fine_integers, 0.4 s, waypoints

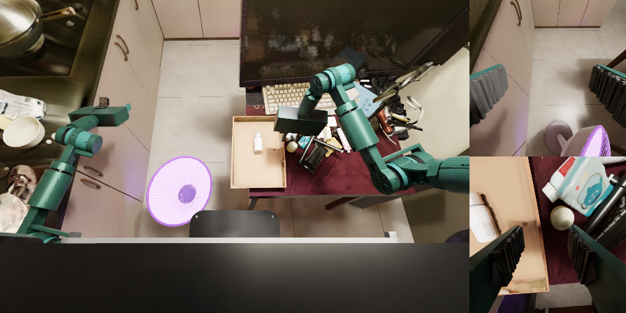R 432 -207 96, 0 1 -100, -12 -99 -1, 44. L 559 452 113, 76 -1 -65, -1 -100 1, 80. Base. Camera 59 -2 842, 37 0 -93, 0 -100 0
43225,-20749,9578,-31242,1936,37,4368,55941,45198,11340,28459,-46,13032,7996,0,0,0

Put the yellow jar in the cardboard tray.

43213,-23008,9460,-31327,2238,156,4289,55954,45186,11349,28472,-47,13039,7995,-1,-5,-3
